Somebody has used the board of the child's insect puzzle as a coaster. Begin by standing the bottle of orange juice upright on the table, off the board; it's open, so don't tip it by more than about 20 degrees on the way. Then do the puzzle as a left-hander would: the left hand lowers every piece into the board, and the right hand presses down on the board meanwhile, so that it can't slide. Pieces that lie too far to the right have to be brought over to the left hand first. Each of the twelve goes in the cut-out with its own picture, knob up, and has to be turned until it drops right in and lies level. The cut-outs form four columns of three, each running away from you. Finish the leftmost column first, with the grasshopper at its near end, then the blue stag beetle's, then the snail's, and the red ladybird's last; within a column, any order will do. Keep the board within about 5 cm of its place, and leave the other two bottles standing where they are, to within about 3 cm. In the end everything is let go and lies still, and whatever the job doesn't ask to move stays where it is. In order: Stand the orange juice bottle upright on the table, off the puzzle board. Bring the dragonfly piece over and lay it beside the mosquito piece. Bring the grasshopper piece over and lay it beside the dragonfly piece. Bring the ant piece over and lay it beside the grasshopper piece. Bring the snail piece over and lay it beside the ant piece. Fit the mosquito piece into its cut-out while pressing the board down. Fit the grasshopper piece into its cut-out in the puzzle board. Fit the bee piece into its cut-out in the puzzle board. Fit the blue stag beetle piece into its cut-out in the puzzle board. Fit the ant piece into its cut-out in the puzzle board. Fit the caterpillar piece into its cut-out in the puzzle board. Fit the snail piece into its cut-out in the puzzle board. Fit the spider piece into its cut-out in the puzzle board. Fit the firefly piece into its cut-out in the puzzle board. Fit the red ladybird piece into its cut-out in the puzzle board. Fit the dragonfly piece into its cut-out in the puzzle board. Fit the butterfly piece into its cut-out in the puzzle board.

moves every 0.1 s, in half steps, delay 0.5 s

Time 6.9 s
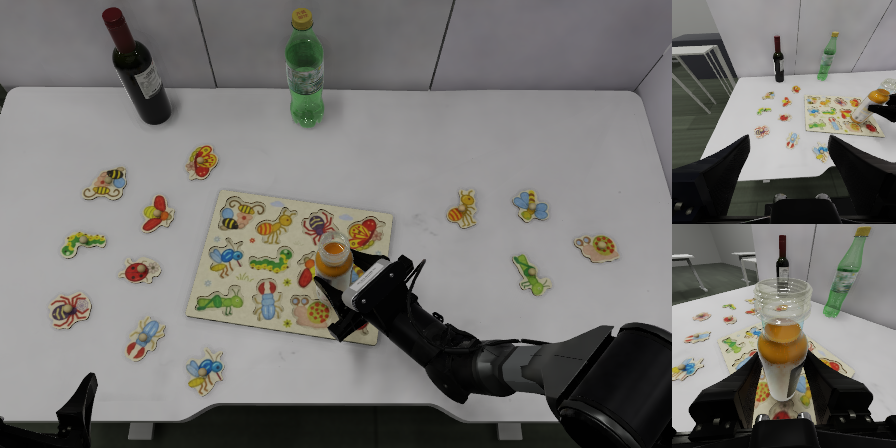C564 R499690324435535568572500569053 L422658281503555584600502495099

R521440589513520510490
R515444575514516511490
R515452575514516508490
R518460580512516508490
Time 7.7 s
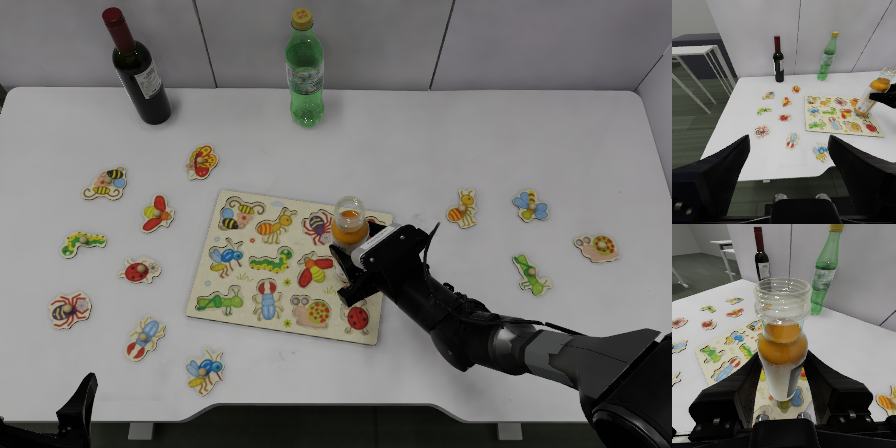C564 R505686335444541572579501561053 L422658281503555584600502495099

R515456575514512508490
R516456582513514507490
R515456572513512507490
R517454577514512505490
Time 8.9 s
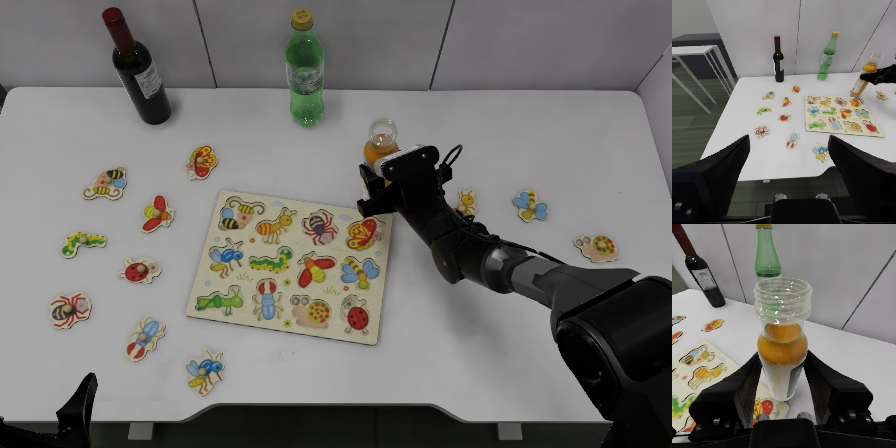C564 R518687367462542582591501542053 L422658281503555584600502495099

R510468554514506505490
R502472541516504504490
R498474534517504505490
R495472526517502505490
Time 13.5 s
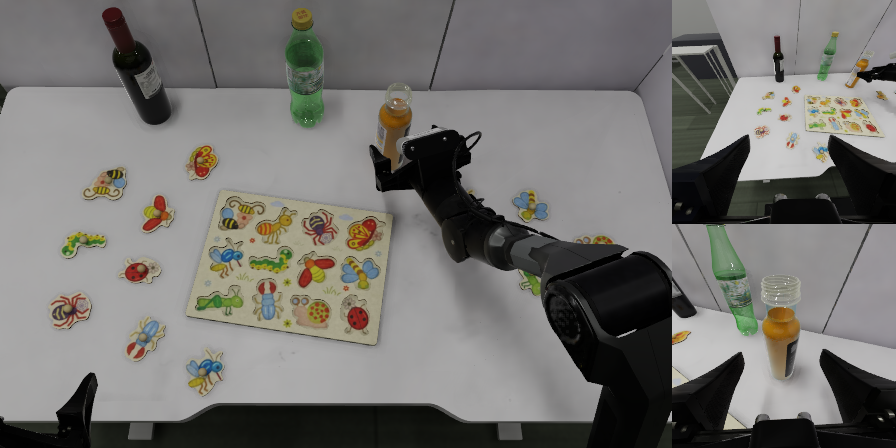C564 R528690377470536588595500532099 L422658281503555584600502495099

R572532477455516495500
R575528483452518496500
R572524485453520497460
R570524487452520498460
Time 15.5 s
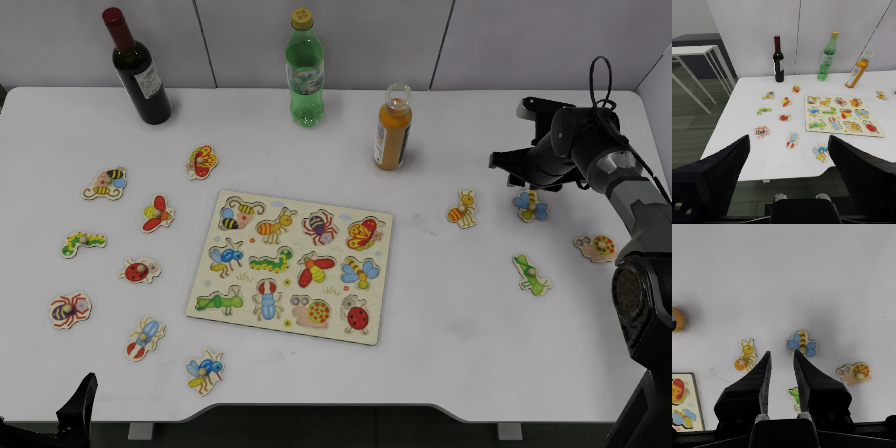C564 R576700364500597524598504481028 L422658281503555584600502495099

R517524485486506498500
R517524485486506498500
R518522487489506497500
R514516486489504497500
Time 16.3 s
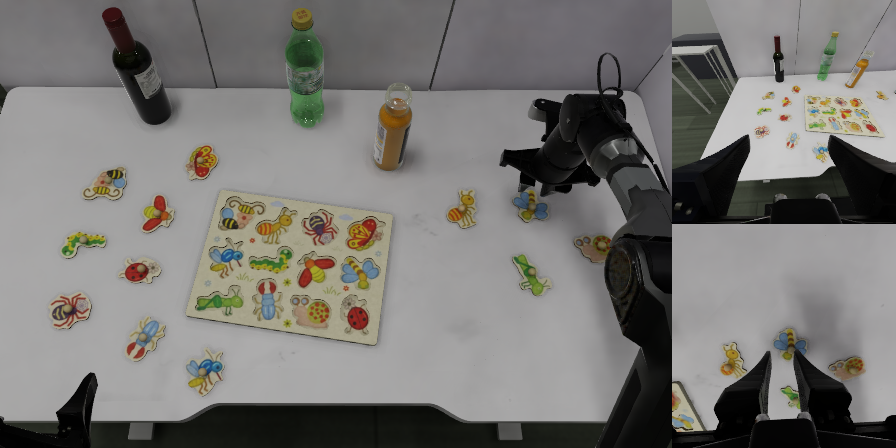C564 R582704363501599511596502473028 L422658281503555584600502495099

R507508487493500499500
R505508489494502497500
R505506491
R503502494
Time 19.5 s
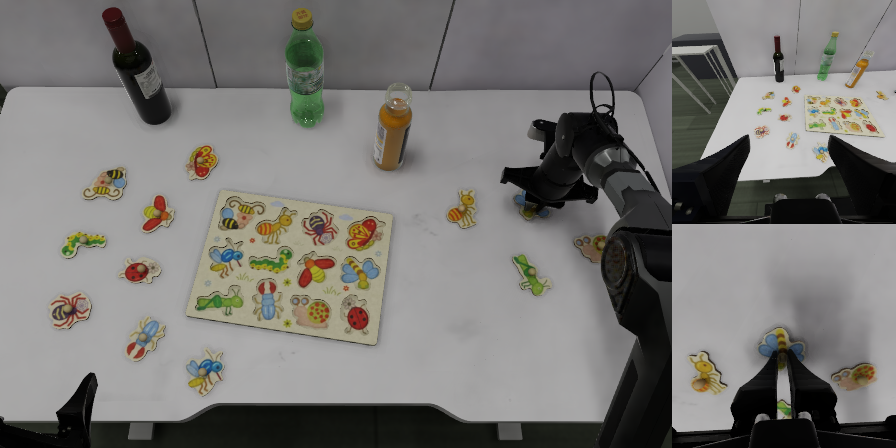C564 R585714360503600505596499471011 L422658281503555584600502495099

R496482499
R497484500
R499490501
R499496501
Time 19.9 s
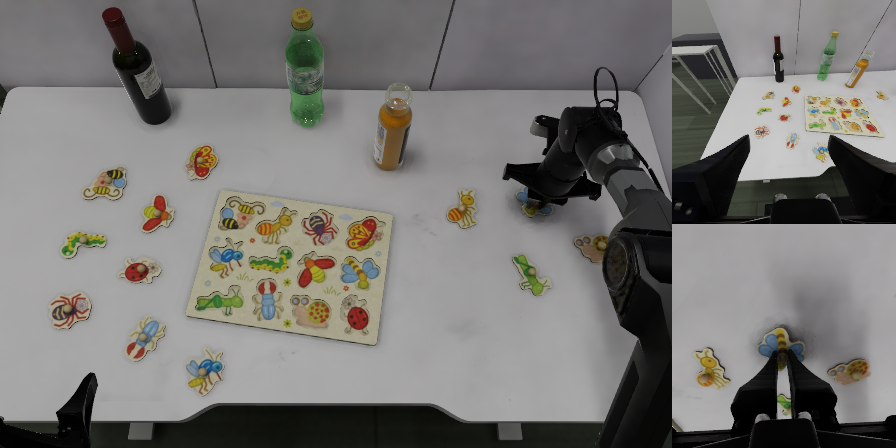C564 R585712360503600505596499471011 L422658281503555584600502495099

hold
hold
R496484499
R494468497
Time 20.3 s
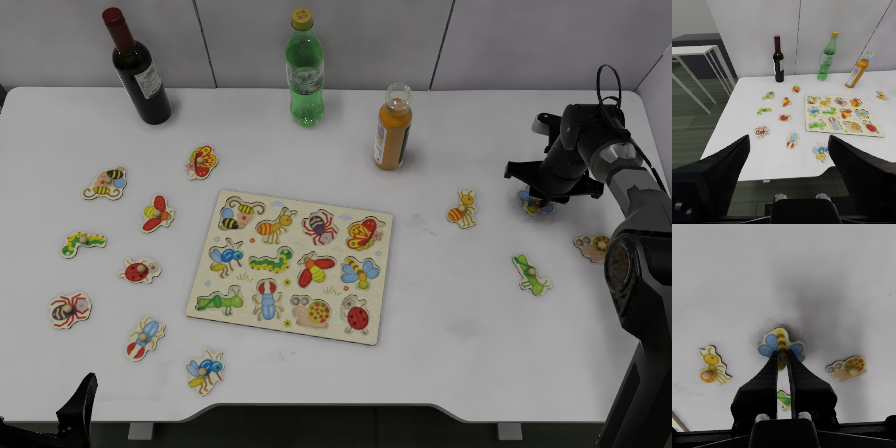C564 R585710360503600505596499471011 L422658281503555584600502495099

R468462484501492501490
R444466472501484501490
R427474464499480501490
R418490458497478500490
R418500455497476500490
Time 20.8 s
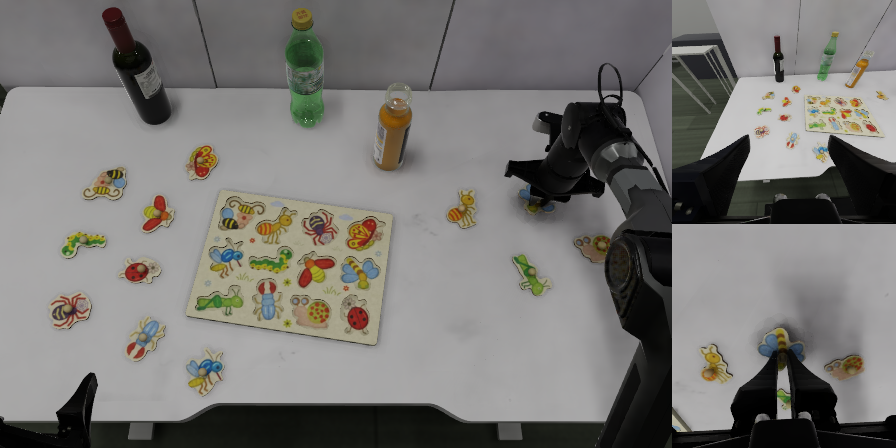C564 R585708360503600505596499471011 L422658281503555584600502495099

R417506454499474501490
R441508472501482501490
R440506473501482501490
R434506471501480501490
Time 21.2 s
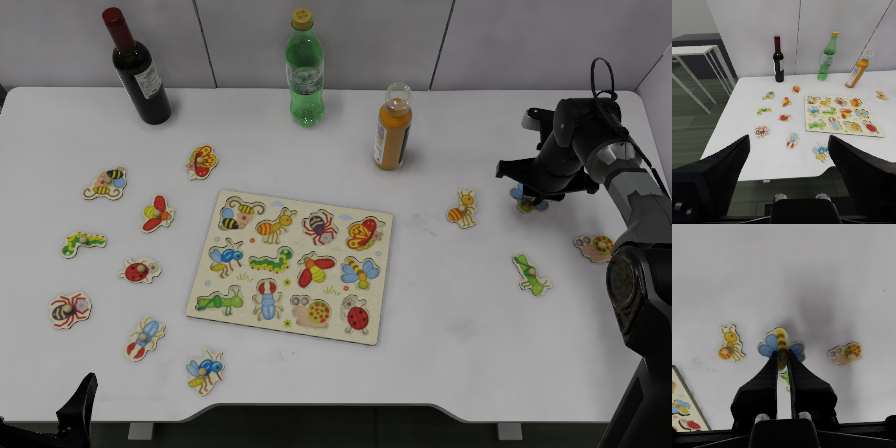C564 R578702356503600506598499479011 L422658281503555584600502495099

R423506462501476501490
R438506472501480501490
R440506470501480501490
R433506466501478501490
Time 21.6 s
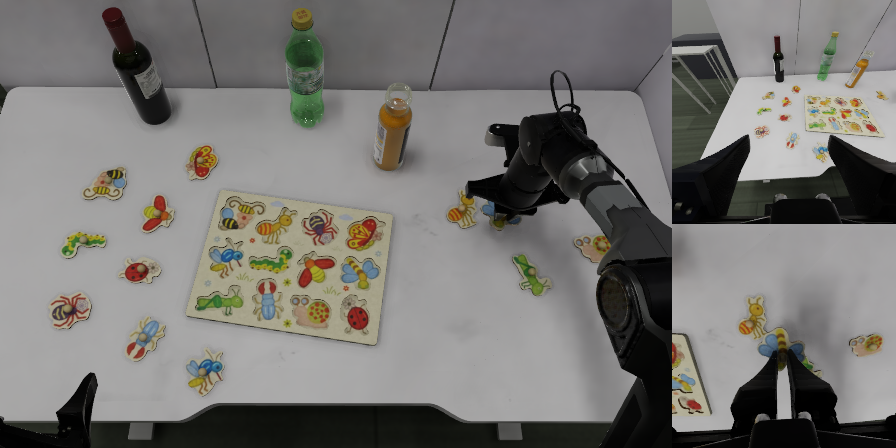C564 R566701349502600505600498491011 L422658281503555584600502495099

R424506461501474501490
R438506469501480501490
R438506469501478501490
R433506466501476501490
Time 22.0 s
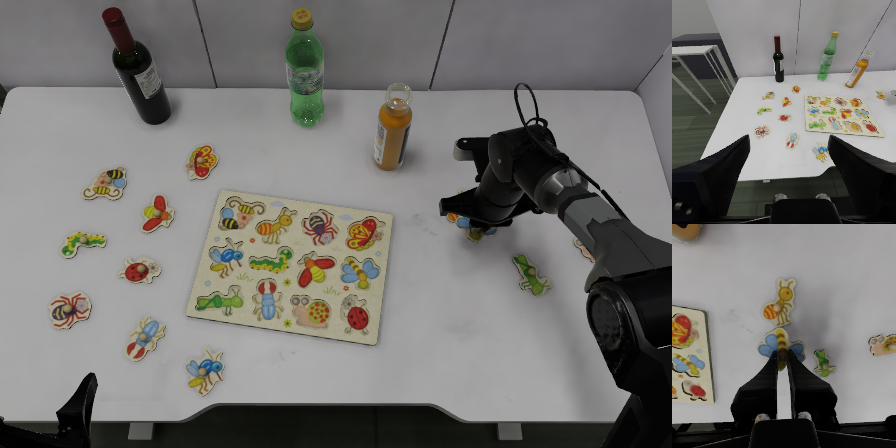C564 R556701344501600505600498503011 L422658281503555584600502495099

R424506461501472501490
R440506470501480501490
R440506468501480501490
R434506465501478501490
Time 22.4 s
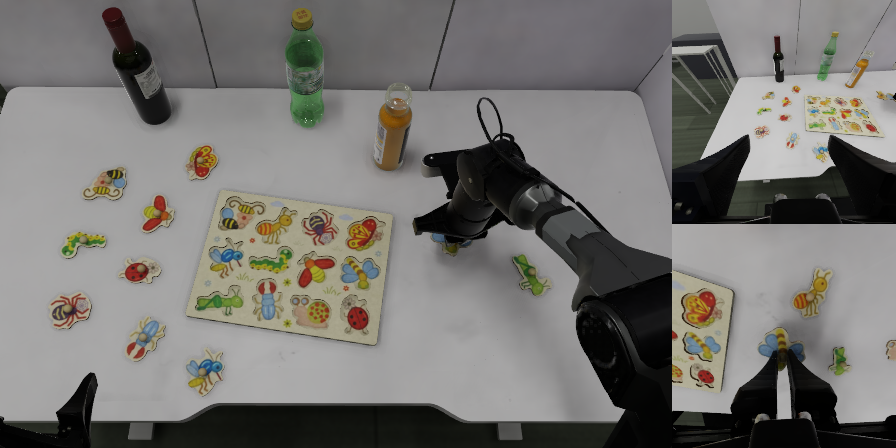C564 R545701339501600505599498516011 L422658281503555584600502495099

R424506458499472501490
R440506468499478501490
R440508468499478501490
R434508465500478500490
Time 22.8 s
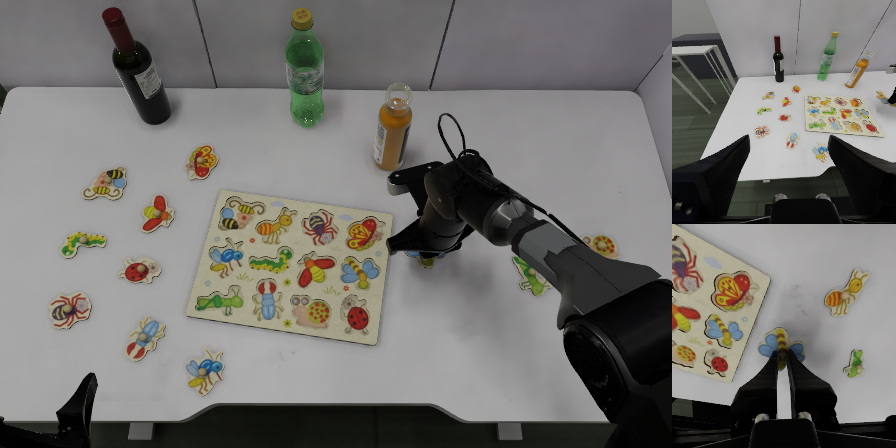C564 R535701333500600506596498529011 L422658281503555584600502495099

R424508461500474500490
R440508468500480500490
R441510469499480499490
R435510463499478499490
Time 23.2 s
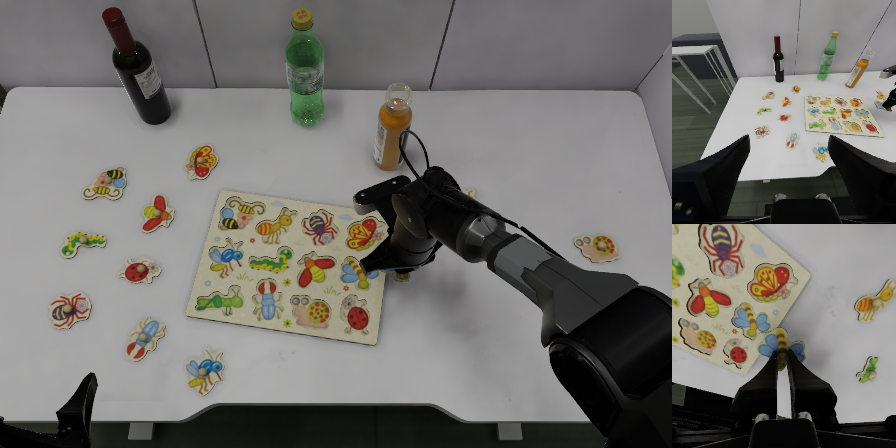C564 R525701328499600506591499541011 L422658281503555584600502495099

R425510459499474499490
R443510465497478500490
R444512466496480499490
R438512463497478497490
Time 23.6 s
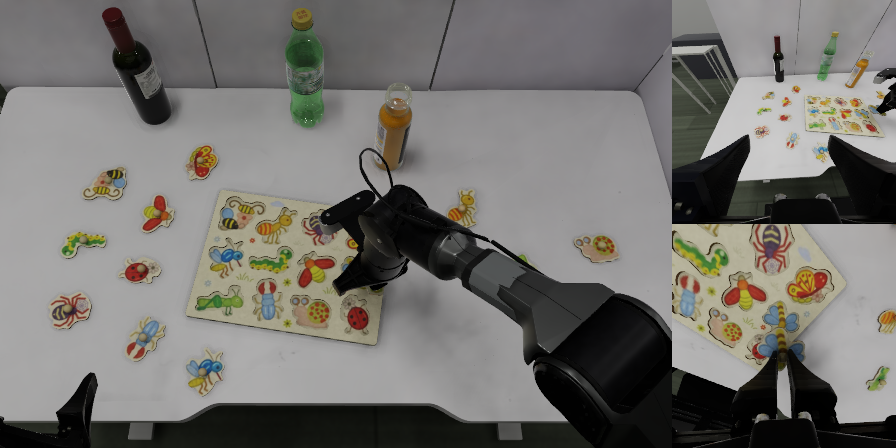C564 R515700323497600507585499553011 L422658281503555584600502495099

R428512457497476497490
R444512463497480497490
R444510463497482497490
R438510461497480497490
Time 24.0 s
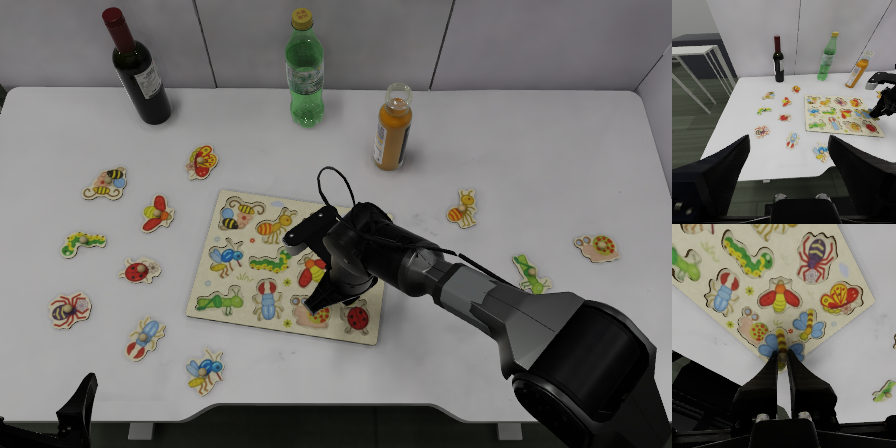C564 R504700318496600507578499563011 L422658281503555584600502495099

R428510457499478499490
R444512463499482499490
R444516463497484497490
R438520461497482497490
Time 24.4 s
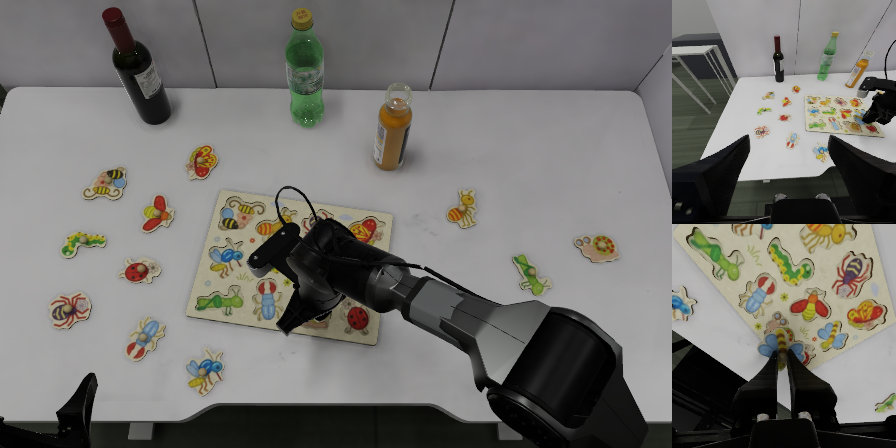C564 R494700312495600506569499572011 L422658281503555584600502495099

R431522459497480497490
R448520464497484497490
R460532470497488497490
R470542477497492497490
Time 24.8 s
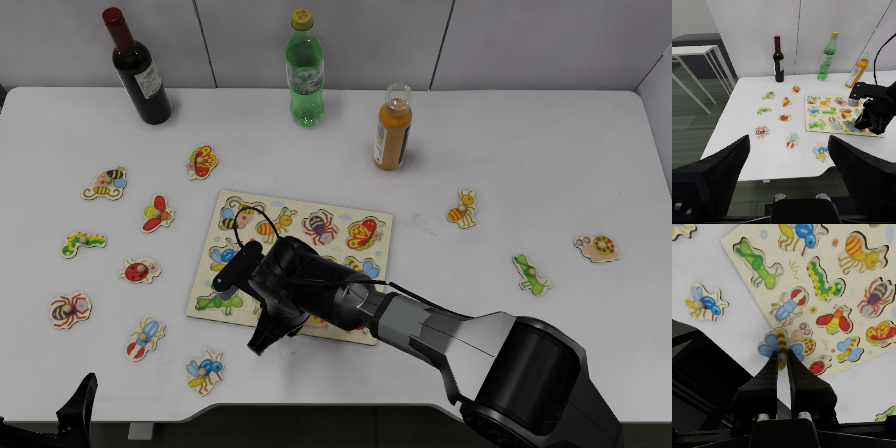C564 R483700307495600506561498579011 L422658281503555584600502495099

R474548481499494499490
R476544482499494499490
R476536485499494501490
R480526489
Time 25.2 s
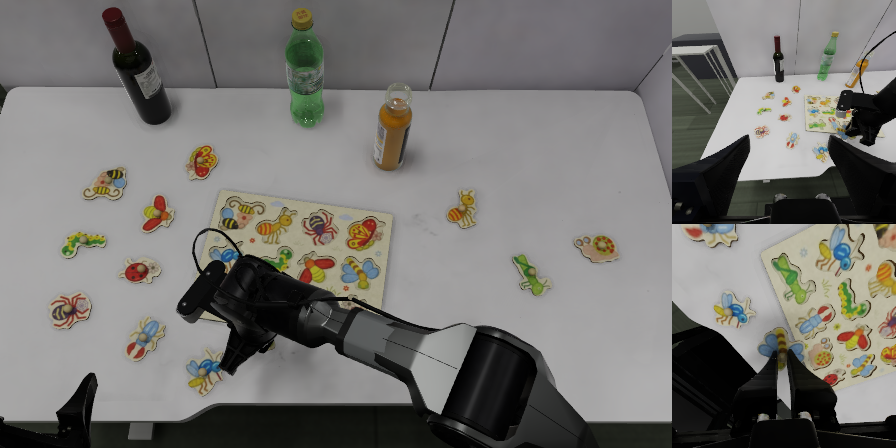C564 R473702302494600505553498585011 L422658281503555584600502495099

R486524495
R489526497
R491528497
R493530496
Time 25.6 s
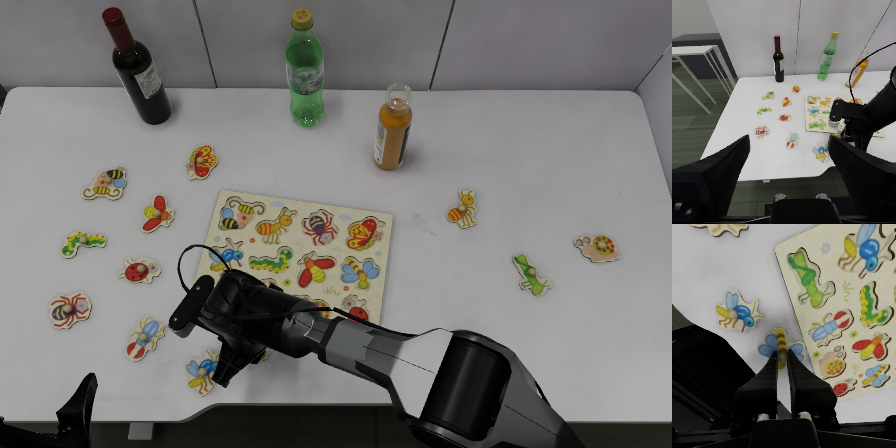C564 R471707299496600504550498587011 L422658281503555584600502495099

R494532494
R497532494
R498528493
R498522493
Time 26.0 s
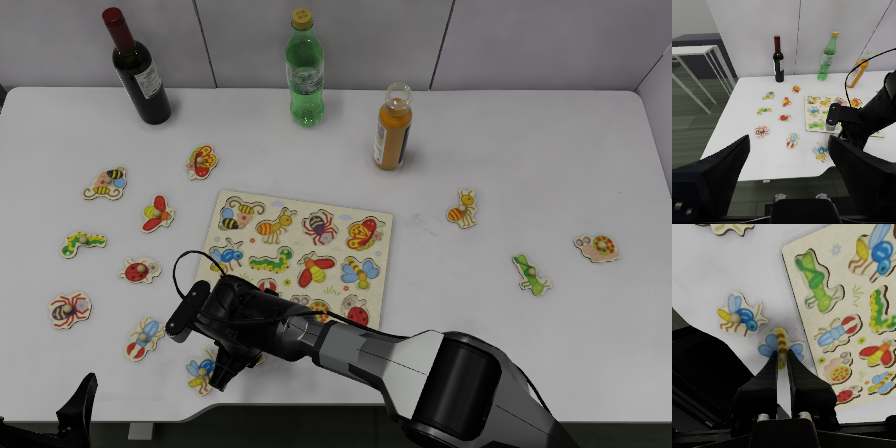C564 R469710299496600504549499587011 L422658281503555584600502495099

R500518494
R498518493
R500514494
R500510497
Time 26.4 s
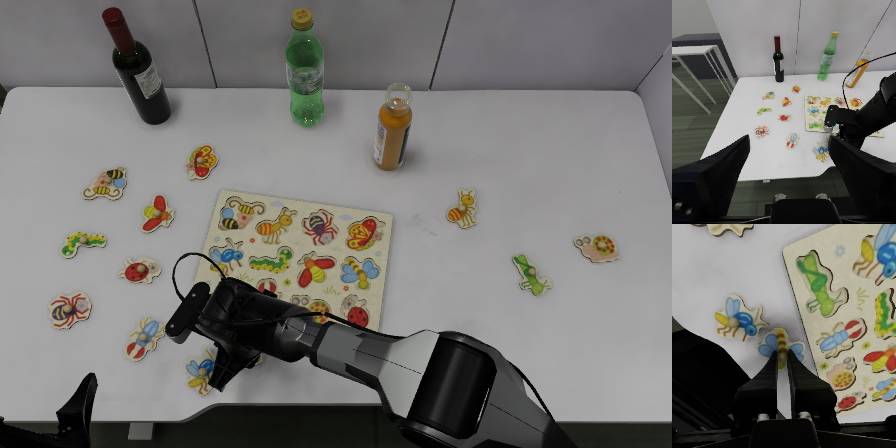C564 R469712299495600504549499587011 L422658281503555584600502495099

hold
hold
hold
hold
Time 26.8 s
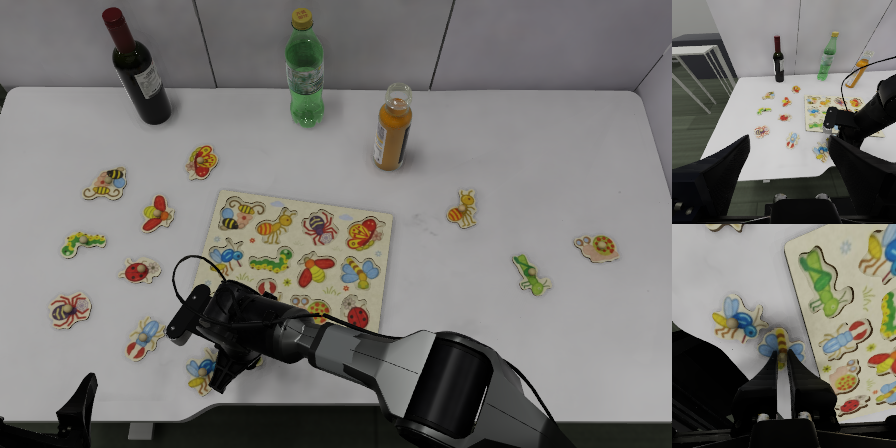C564 R468713299495600504549499587011 L422658281503555584600502495099

R500500500500500500517
R500500500500500500517
R500490500500500500513
R500480500
R500452500
R500422500
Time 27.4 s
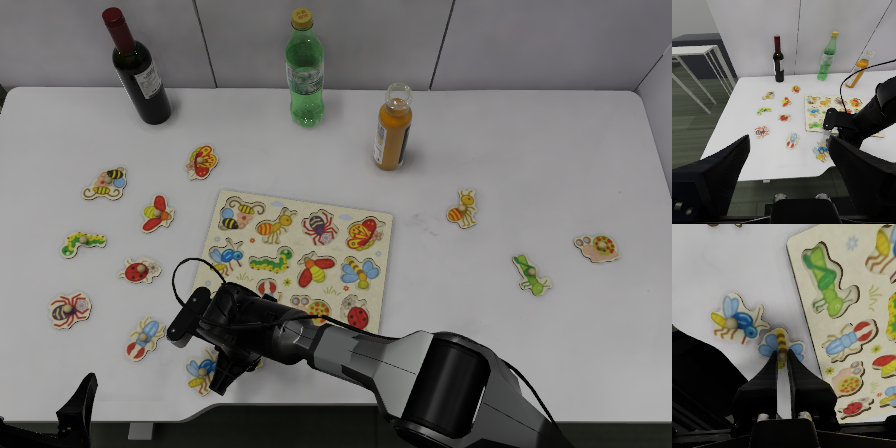C564 R468714298495600504549499587013 L422658281503555584600502495099

R527422509500508500500
R556436517500514500500
R574458521499520499500
R587478528497524497500
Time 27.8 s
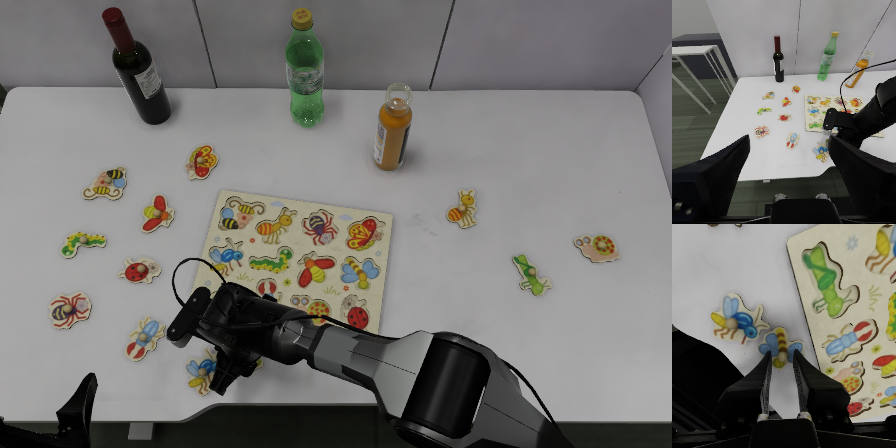C564 R468714298495600504549499587027 L422658281503555584600502495099

R586488532500526500500
R584490533501528501500
R557490524501520501500
R557490524501520501500
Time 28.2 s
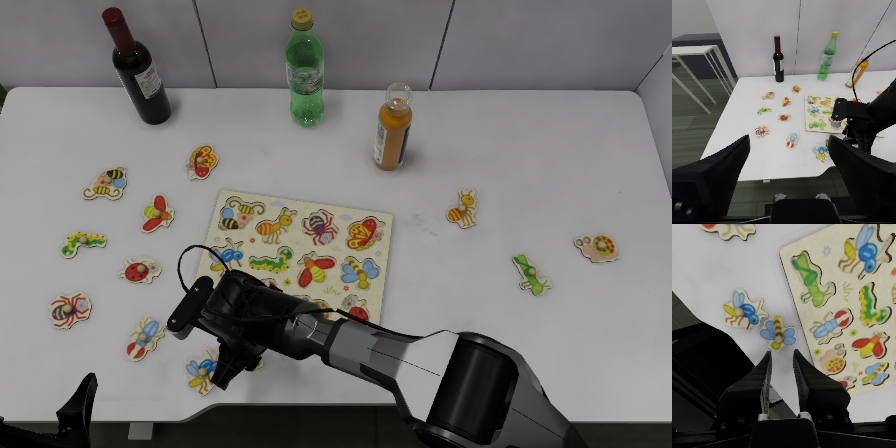C564 R473704299496600503551499586027 L422658281503555584600502495099

R566490527501524501500
R580490532501528501500
R560492527501522501500
R561492525501522501500
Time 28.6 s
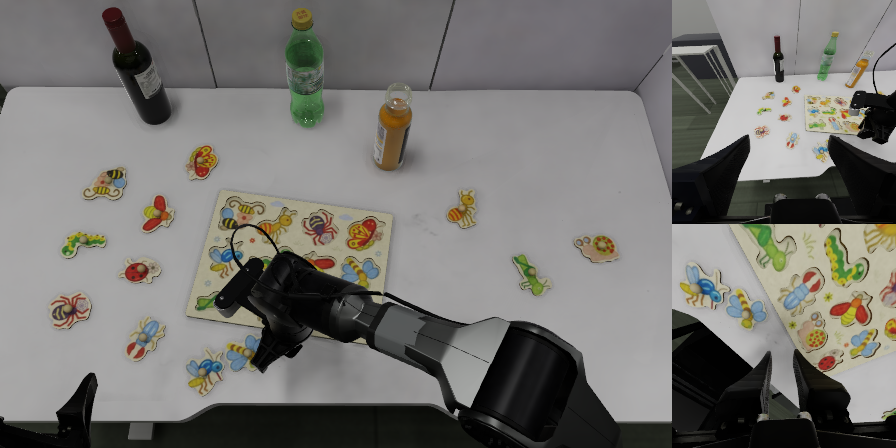C564 R487703303498600502562499578027 L422658281503555584600502495099

R567492525501526501500
R580492529501530501500
R559492525501524501500
R561492525503524500500
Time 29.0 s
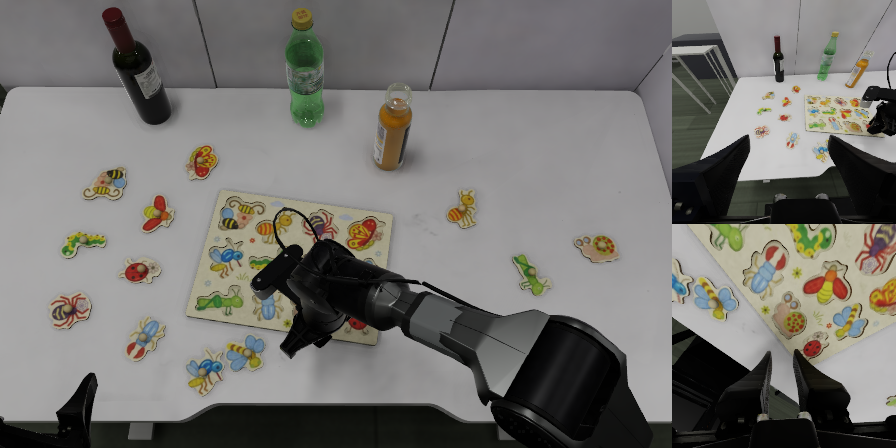C564 R498703306499600502571500570027 L422658281503555584600502495099

R569492527503528500500
R578492528503532500500
R586492532501534499500
R587492533501536499500
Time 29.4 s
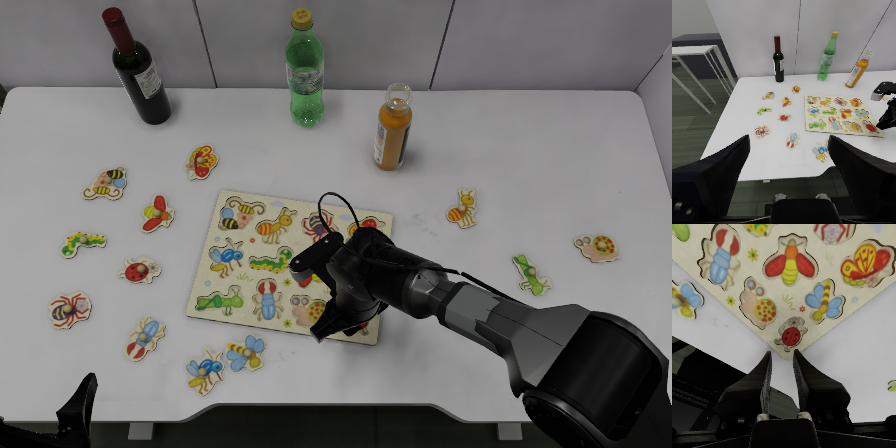C564 R509703309499600501580500560027 L422658281503555584600502495099

R580492529501532499500
R583494529501534499500
R584494530501536499500
R577494526501532499500
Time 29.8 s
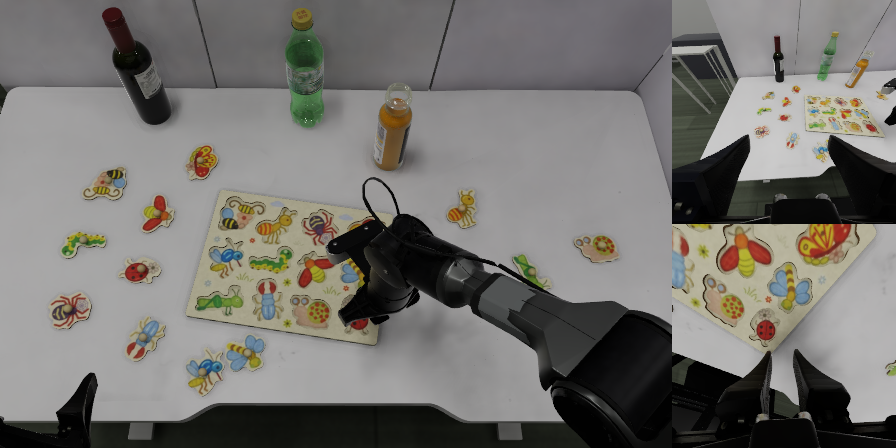C564 R519703312499600501588500547027 L422658281503555584600502495099

R578494528501534499500
R581494528503534497500
R576494525503532497500
R578494525503532497500
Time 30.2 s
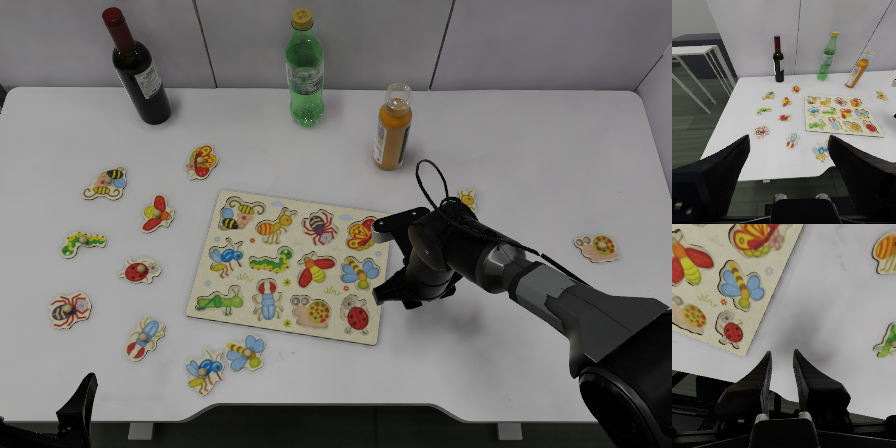C564 R532702316500600500596500529027 L422658281503555584600502495099

R583492526501534499500
R574492524501532499500
R577492524501532499500
R580492526501534499500
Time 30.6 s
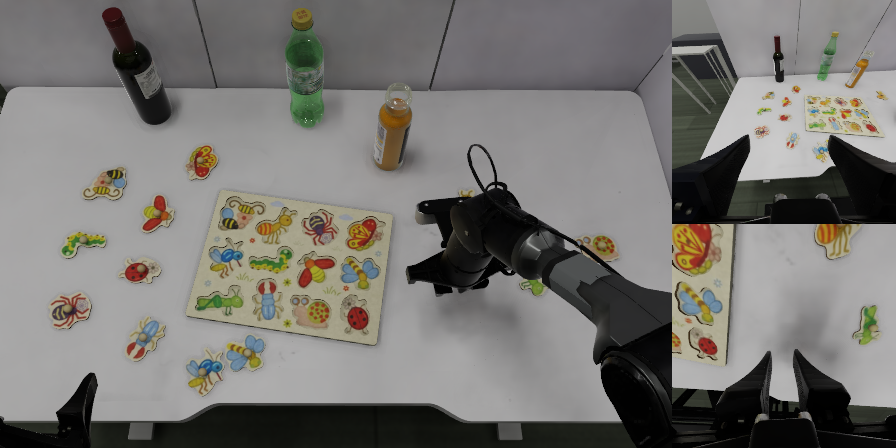C564 R544703320500600499600500510027 L422658281503555584600502495099

R574492526501532499500
R573498525500530497500
R564504520497528497500
R560506515497524497500
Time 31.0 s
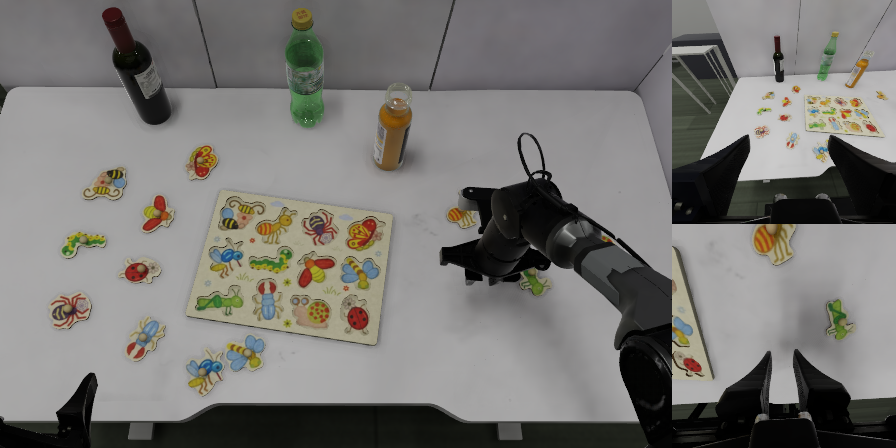C564 R556703324500600499600500491027 L422658281503555584600502495099

R553504511497520497500
R544504509497516497500
R530500506497510497500
R523504505497508497500
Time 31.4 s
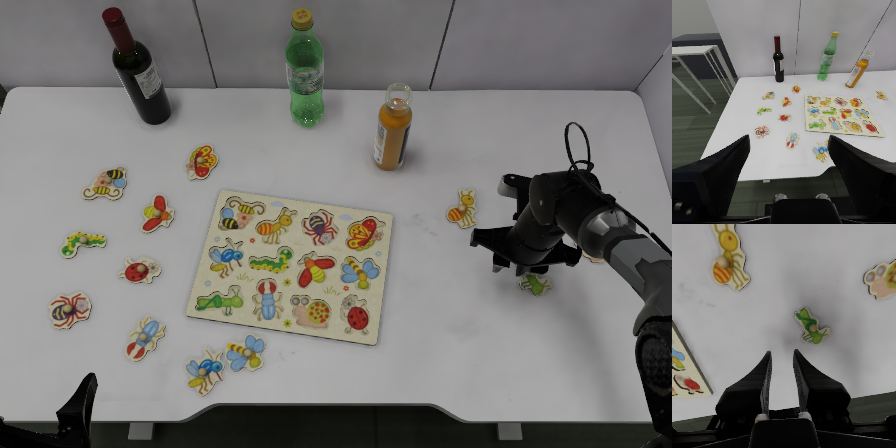C564 R567702328499600500597501474027 L422658281503555584600502495099

R520508502497506497500
R521512504497506497500
R521512504
R520512505500506497500
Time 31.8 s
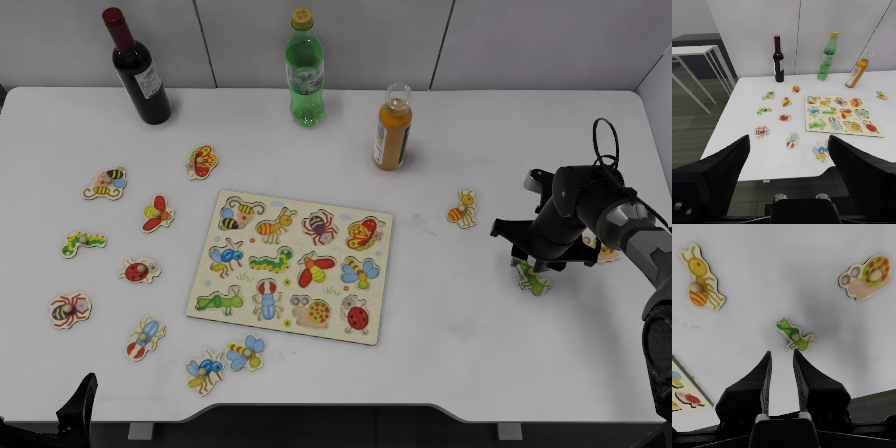C564 R574704330499600500593500464027 L422658281503555584600502495099

R520510508503506497500
R517508508
R513504504
R511502500
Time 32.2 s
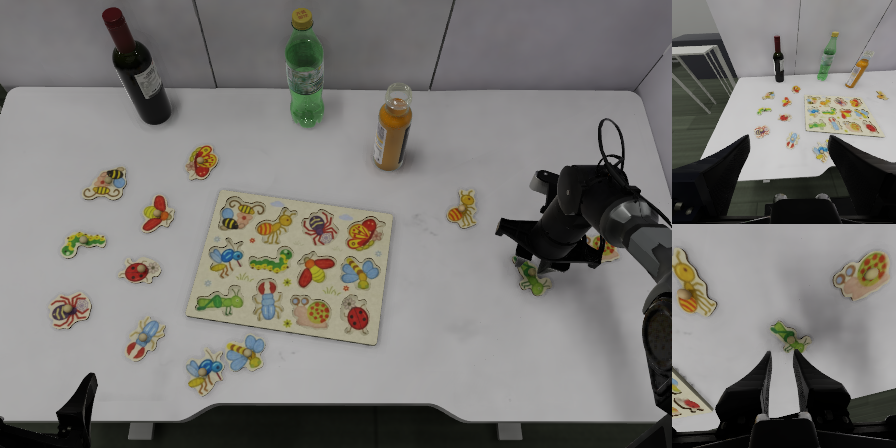C564 R576705330499600498592500461027 L422658281503555584600502495099

R510502498
R510502498
R510502498
R507502498
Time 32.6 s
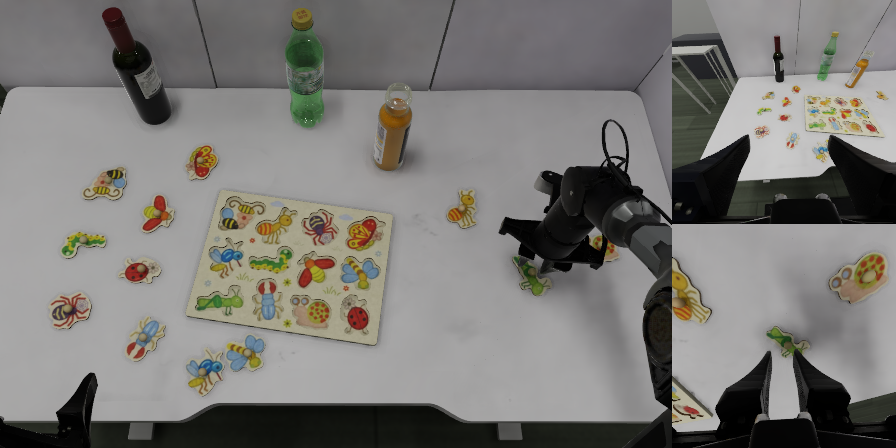C564 R577707331499600499591500459027 L422658281503555584600502495099

R504502498
hold
hold
hold
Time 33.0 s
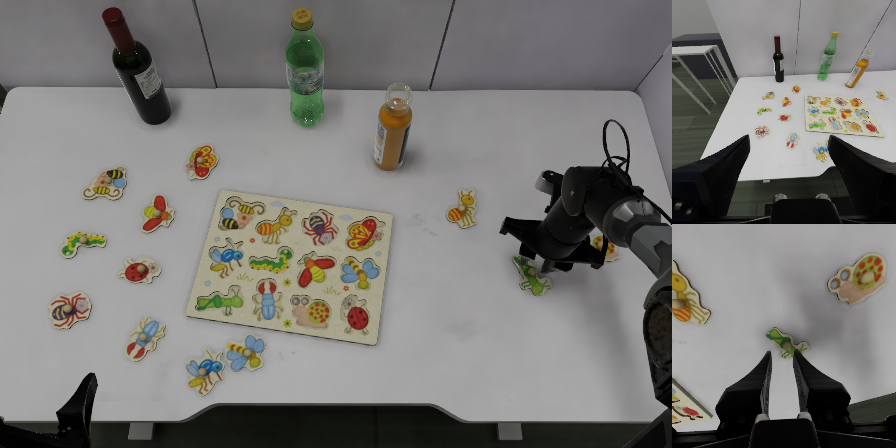C564 R578707331500600499591500458027 L422658281503555584600502495099

R503516500500502500500
R507532498500504500500
R504540498
R503538500
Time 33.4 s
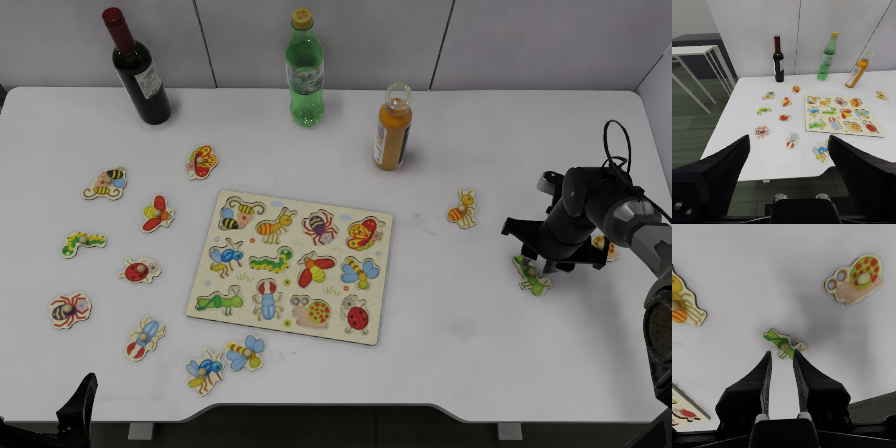C564 R579707331501600499591499458027 L422658281503555584600502495099

R500526503
R500518503
R501508501
hold
hold
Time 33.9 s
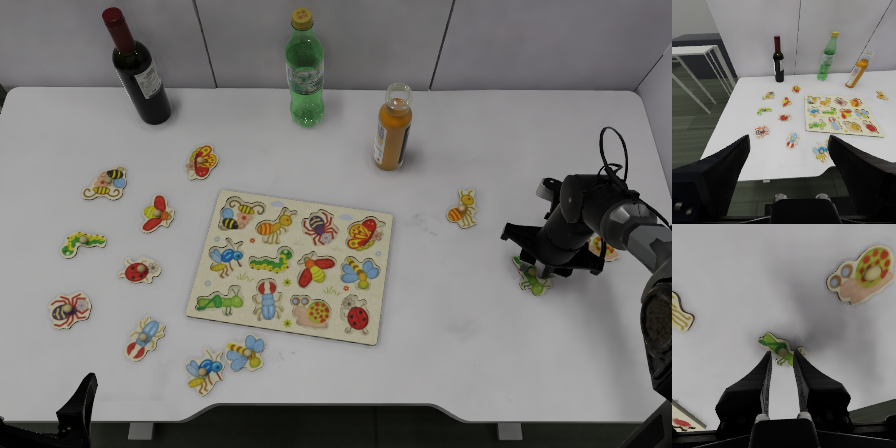C564 R579712330501600498590499457027 L422658281503555584600502495099

hold
R500500500500500500492
R500500500500500500493
R500500500500500500476
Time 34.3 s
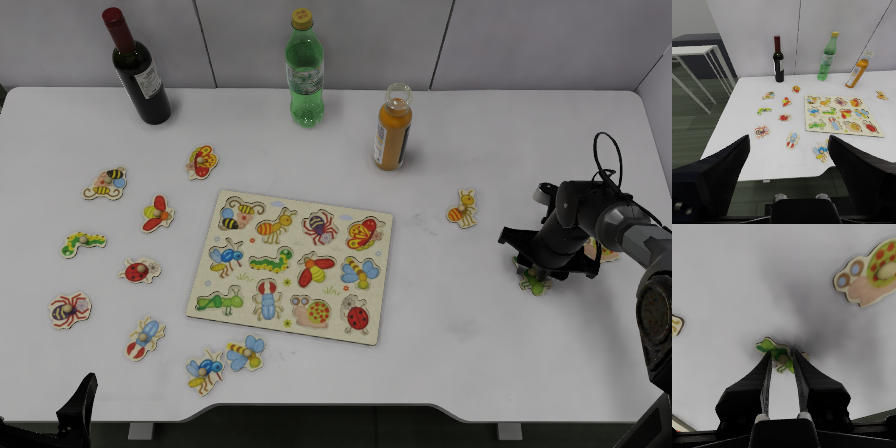C564 R579715330501600498590499457027 L422658281503555584600502495099

R499500499497500500480
R499494499497500500490
R499488499497500500490
R500472500500500500490
R499458501
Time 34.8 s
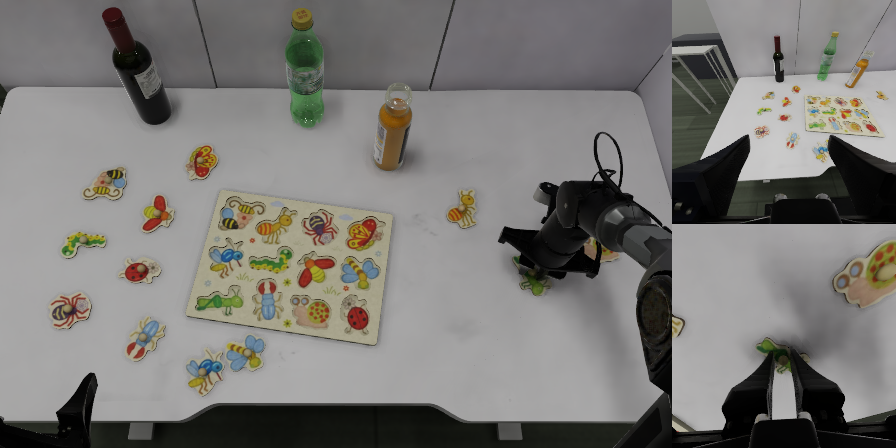C564 R580715331501600499590499456016 L422658281503555584600502495099

R499460504
R499470507
R497480506
R497484506
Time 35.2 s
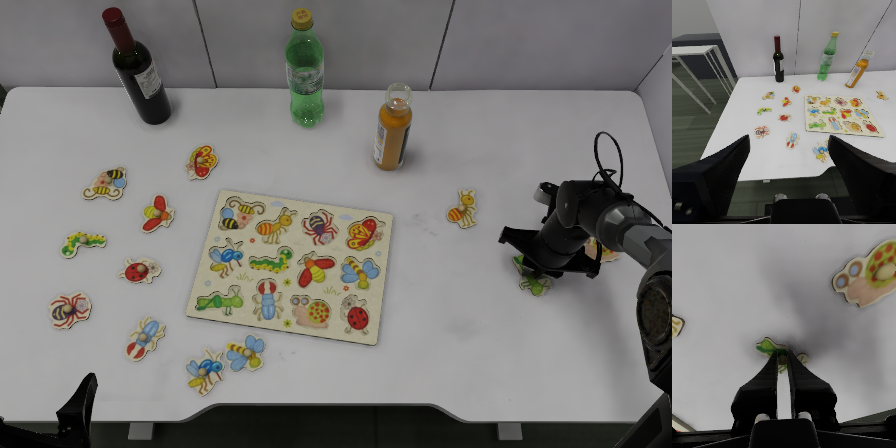C564 R580715330501600498590499456011 L422658281503555584600502495099

R499484507
R499484507
R497488506
R497494503
